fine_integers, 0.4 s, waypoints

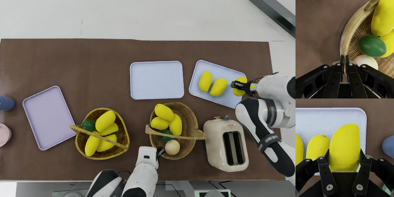R 633 -486 85, 24 -8 -97, -32 -95 0, 61. L 323 -60 75, 22 -24 -95, 63 -70 33, 6. Camera 454 -4 851, 16 -2 -99, 0 -100 2
63340,-48579,8536,30315,-4930,3968,6106,32273,-5977,7528,26366,10175,1708,600

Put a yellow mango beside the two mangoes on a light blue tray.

62939,-48979,4136,30443,-4820,3640,2136,32241,-6006,7523,26410,10133,1753,0
